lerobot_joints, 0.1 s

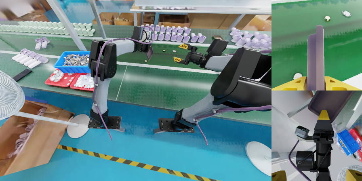R joints -24 93 56 11 -71 95, 411 -240 239, 65 74 -15, -46 23 -86, 56. L joints -24 128 105 -8 10 -5, 569 -51 177, 70 -50 -51, -49 -86 16, 13. Camera -77 4 573, 50 5 -86, 4 -100 -3
{"right_j1.pos": -23.6, "right_j2.pos": 93.0, "right_j3.pos": 55.9, "right_j4.pos": 10.9, "right_j5.pos": -70.6, "right_j6.pos": 95.2, "right_grip.pos": 60, "left_j1.pos": -23.7, "left_j2.pos": 127.6, "left_j3.pos": 104.9, "left_j4.pos": -8.3, "left_j5.pos": 9.9, "left_j6.pos": -4.9, "left_grip.pos": 14}

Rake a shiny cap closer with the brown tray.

{"right_j1.pos": -22.4, "right_j2.pos": 93.7, "right_j3.pos": 56.6, "right_j4.pos": 10.9, "right_j5.pos": -70.5, "right_j6.pos": 95.1, "right_grip.pos": 60, "left_j1.pos": -17.0, "left_j2.pos": 123.2, "left_j3.pos": 99.4, "left_j4.pos": -6.7, "left_j5.pos": 32.8, "left_j6.pos": -35.4, "left_grip.pos": 0}
